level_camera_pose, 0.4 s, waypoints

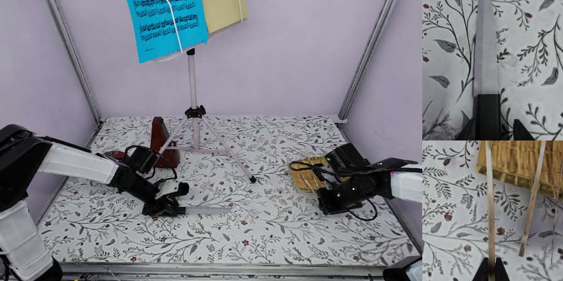R 317 597 399, -11 94 33, 98 5 19, 4. L -126 640 424, 63 78 -1, -3 0 -100, 37. Camera 663, -1 65 76, 100 2 0
R579649350489594533598505519004 L469660356563578499497500400037

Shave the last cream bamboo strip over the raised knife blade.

R580649355497593537600501506000 L464645353564576497496500400038
